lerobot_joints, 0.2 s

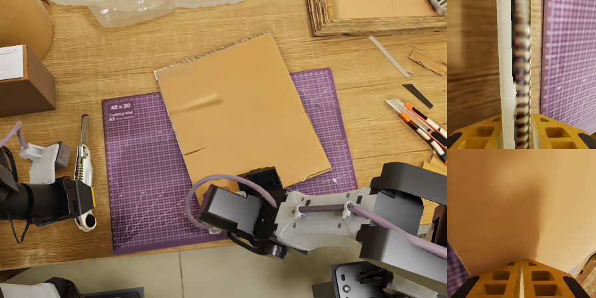R joints 64 97 33 -12 36 -40, 201 -65 24, 60 -8 -79, 79 19 58, 0. L joints 22 90 31 -36 30 20, 198 252 29, 12 -48 -87, 2 -87 48, 16. Camera 3 5 868, 30 -1 -95, -11 -99 -3
{"right_j1.pos": 63.8, "right_j2.pos": 97.4, "right_j3.pos": 32.9, "right_j4.pos": -12.0, "right_j5.pos": 35.9, "right_j6.pos": -39.6, "right_grip.pos": 0, "left_j1.pos": 21.6, "left_j2.pos": 90.0, "left_j3.pos": 31.2, "left_j4.pos": -35.9, "left_j5.pos": 29.8, "left_j6.pos": 20.1, "left_grip.pos": 17}

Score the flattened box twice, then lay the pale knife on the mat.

{"right_j1.pos": 63.5, "right_j2.pos": 99.2, "right_j3.pos": 31.0, "right_j4.pos": -12.3, "right_j5.pos": 35.1, "right_j6.pos": -39.7, "right_grip.pos": 0, "left_j1.pos": 21.9, "left_j2.pos": 90.4, "left_j3.pos": 31.4, "left_j4.pos": -36.1, "left_j5.pos": 30.6, "left_j6.pos": 19.6, "left_grip.pos": 13}
